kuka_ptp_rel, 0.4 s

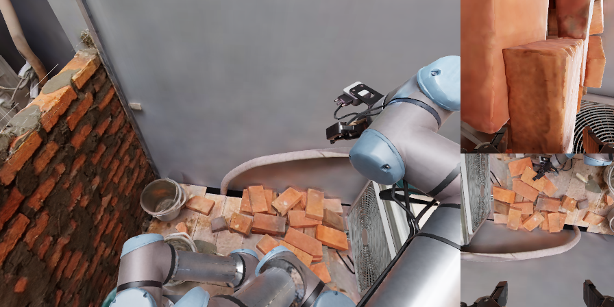R joints 44 -126 110 -94 -70 -41, 375 -302 1015, 47 1 -88, 1 100 2, 88. L joints 9 44 42 -241 -65 70, 333 -312 69, 54 -75 -39, 36 -21 91, 88. Camera -57 -14 1493, 63 3 -78, 1 -100 -3

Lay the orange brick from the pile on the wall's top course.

L: PTP_REL {A1 -1.32, A2 -0.93, A3 2.74, A4 -3.59, A5 1.87, A6 1.14}
L: GRIP(23.4)
